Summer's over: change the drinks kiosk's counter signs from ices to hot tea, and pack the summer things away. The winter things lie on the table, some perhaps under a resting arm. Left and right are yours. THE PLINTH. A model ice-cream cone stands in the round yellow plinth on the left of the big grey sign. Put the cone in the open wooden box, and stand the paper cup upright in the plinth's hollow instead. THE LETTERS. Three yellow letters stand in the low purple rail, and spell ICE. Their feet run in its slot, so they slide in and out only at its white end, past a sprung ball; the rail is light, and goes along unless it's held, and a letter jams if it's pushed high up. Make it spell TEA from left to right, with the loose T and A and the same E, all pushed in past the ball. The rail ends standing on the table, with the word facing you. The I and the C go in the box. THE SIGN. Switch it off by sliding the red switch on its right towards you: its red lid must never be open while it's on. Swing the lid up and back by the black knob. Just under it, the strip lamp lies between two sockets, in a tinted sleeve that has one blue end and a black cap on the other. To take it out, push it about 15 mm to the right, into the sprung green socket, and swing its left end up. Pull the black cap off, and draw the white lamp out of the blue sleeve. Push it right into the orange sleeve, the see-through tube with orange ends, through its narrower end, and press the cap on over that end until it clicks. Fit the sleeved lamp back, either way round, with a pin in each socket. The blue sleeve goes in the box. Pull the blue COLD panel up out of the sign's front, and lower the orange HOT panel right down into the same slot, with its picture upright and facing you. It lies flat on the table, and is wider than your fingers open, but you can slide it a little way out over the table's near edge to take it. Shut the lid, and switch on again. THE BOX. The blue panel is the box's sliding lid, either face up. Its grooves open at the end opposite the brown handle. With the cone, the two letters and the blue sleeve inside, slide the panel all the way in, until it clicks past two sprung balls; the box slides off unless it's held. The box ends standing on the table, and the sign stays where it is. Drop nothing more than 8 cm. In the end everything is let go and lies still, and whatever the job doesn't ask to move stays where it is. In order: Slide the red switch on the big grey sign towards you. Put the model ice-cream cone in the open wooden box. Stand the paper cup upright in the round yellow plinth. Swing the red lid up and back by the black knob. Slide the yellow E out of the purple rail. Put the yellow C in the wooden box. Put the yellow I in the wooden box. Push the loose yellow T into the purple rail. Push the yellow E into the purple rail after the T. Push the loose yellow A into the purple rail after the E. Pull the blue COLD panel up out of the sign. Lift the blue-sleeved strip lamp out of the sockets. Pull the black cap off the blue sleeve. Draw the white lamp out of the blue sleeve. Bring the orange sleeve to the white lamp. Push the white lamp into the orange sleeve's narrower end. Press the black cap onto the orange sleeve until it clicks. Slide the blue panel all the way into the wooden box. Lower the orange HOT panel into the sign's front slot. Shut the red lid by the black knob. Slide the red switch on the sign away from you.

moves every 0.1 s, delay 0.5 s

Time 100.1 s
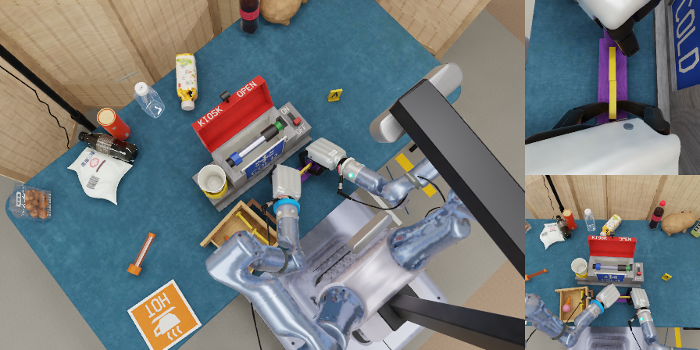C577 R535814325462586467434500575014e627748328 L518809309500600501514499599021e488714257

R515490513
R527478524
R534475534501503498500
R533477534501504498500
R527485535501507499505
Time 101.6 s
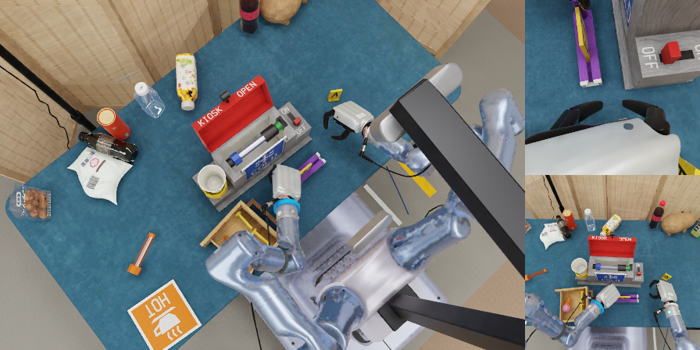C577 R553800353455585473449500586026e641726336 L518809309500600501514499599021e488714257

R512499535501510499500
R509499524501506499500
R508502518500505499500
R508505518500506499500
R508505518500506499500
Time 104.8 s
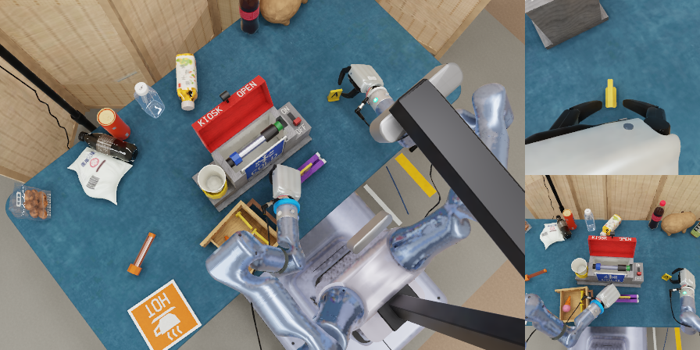C577 R563807389450586492483500599027e635726338 L518809309500600501515499599021e488714257

R498502500500500500470
R499501500500500500470
R499501500500500500494
hold
hold
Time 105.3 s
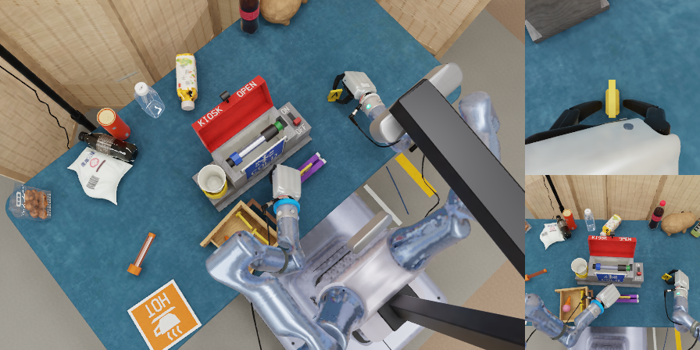C577 R561815388450586491483500598027e631733337 L518809309500600501515499599021e488714257

hold
R500491499
R500482499
R500469502
R500462503
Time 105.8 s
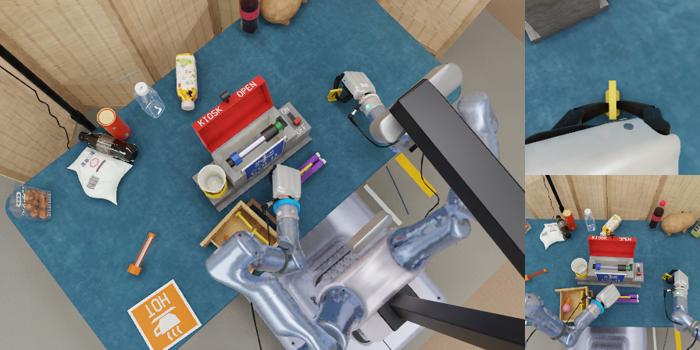C577 R561816388450586491483500599006e631733337 L518809309500600501515499599021e488714257

R500474503
R501490502
hold
hold
hold
hold
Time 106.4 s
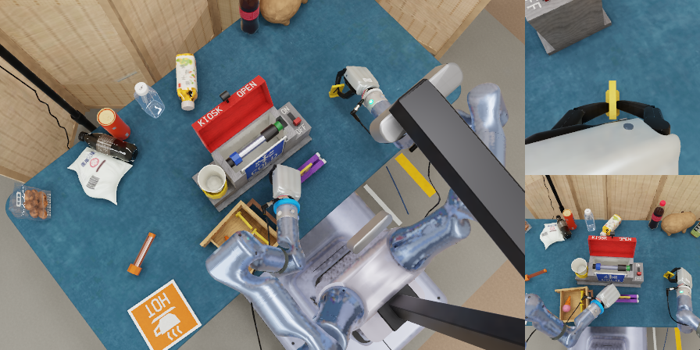C577 R560804388450586491482500598006e633726339 L518809309500600501515499599021e488714257

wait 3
R499502486501495500499
R496504471501490500499
R495506463500488500499
R496503475500492500499
R497502475500491501499
R497501468500489501499
R498502462499488500499
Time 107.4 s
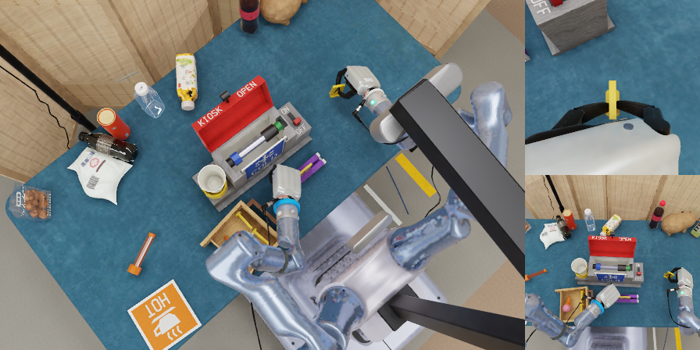C577 R560803384451587490478499598006e635725339 L518809309500600501515499599021e488714257

R498501476500492500499
R499500476500492500499
R499500468500489501499
R498500462499487501499
R499500476499492500499
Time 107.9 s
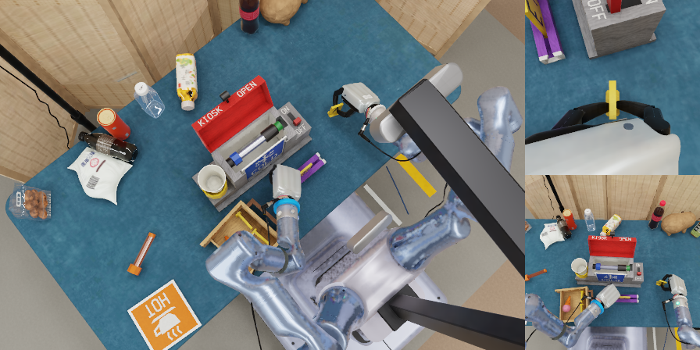C577 R559805369453586481461499592006e640725336 L518809309500600501515499599021e488714257

R497505479499492500499
R496509477500490500499
R496511475499490500499
R496508480499492500499
R498505488500495500499
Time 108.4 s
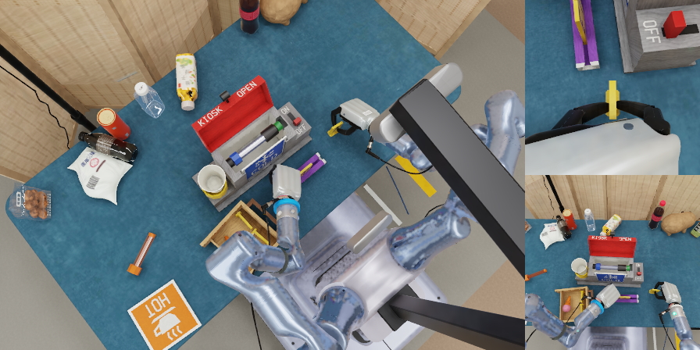C577 R558804354456586473446499584006e645725334 L518809309500600501515499599021e488714257

R498507493
R497510495
R497510495
R497508496
R497507497
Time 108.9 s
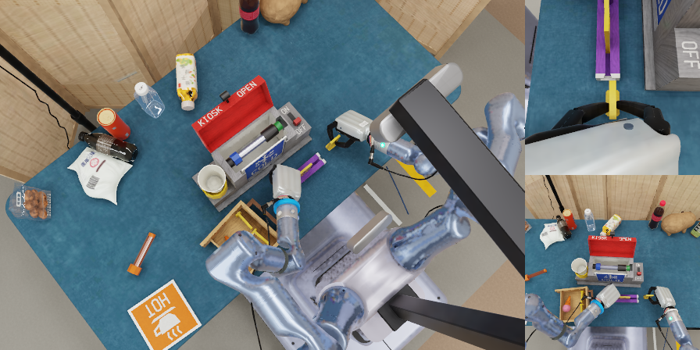C577 R556808345460585467435499576006e645726333 L518809309500600501515499599021e488714257

R497507497
R497506497
R497505497
R497503498
R498501498
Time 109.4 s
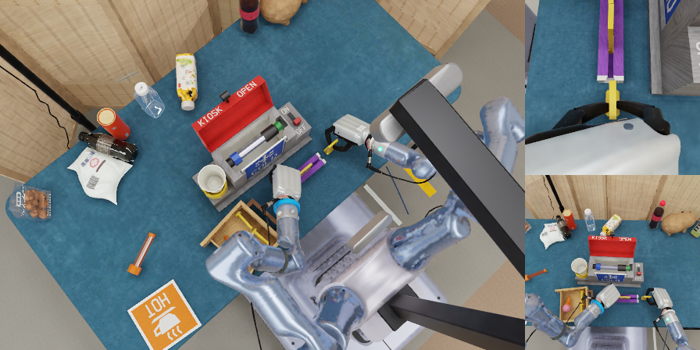C577 R555812343461586466434499575006e645730332 L518809309500600501515499599021e488714257

R498500499
hold
R499500499
R499500499
hold
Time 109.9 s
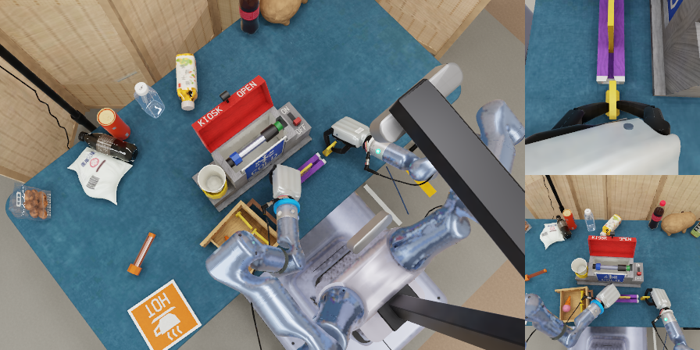C577 R555814342461586466434499575006e644732331 L518809309500600501515499599021e488714257

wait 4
R498500496
R497500493500501500499
R497500494
R497500496
R496500496
R495500495
R494500495
R494500495
R494499495
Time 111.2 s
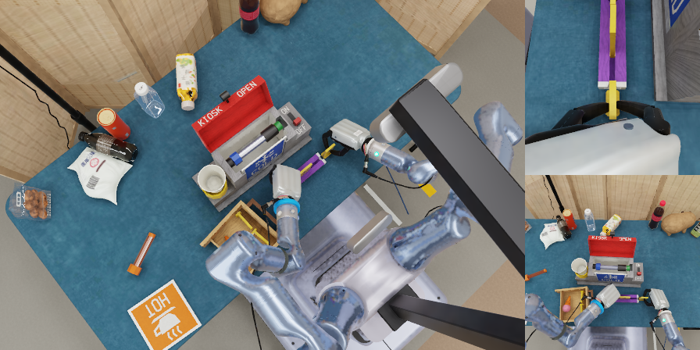C577 R554814340460586467435499576006e643734331 L518809309500600501515499599021e488714257

R495499495
R493499494
R493499493
R493499493
R493499494
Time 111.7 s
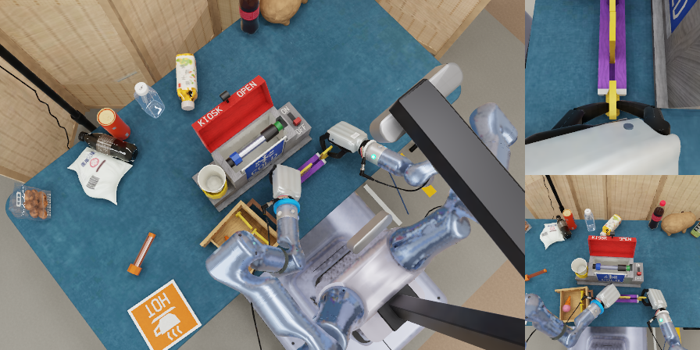C577 R551814338461586467435499576006e641736331 L518809309500600501515499599021e488714257

R493499494
R493499494
R493499494
R493499494
R494499494
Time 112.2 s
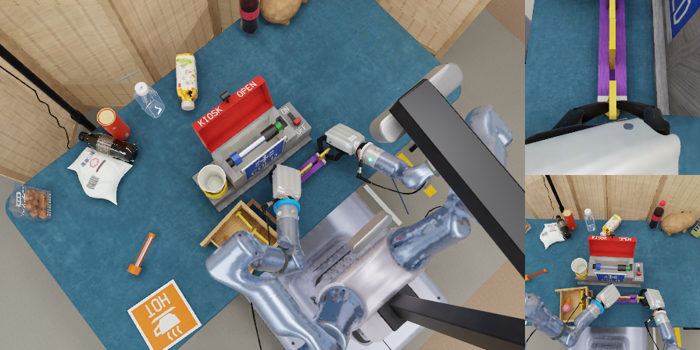C577 R549814337461586467435499576006e639738331 L518809309500600501515499599021e488714257

R493499494
R493499494
R493499494
R494499495
R494499495
